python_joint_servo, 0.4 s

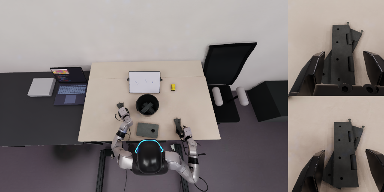R joints 29 -40 -27 -28 38 33 29, 208 -269 44, 81 23 -54, 27 -96 -2, 55. L joints -34 33 -21 -3 -67 27 67, 375 204 47, 73 41 -54, 50 -87 1, 54. Camera 48 17 1081, 40 0 -92, -4 -100 -1
right.servo_j([0.500, -0.703, -0.480, -0.493, 0.659, 0.571, 0.501])
right.gripper.move(0.055)
left.servo_j([-0.589, 0.576, -0.362, -0.045, -1.163, 0.471, 1.166])
left.gripper.move(0.054)

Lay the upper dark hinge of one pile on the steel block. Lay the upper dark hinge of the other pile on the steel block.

right.servo_j([0.456, -0.651, -0.360, -0.356, 0.545, 0.436, 0.519])
left.servo_j([-0.557, 0.530, -0.414, 0.097, -1.055, 0.351, 1.048])
left.gripper.move(0.055)
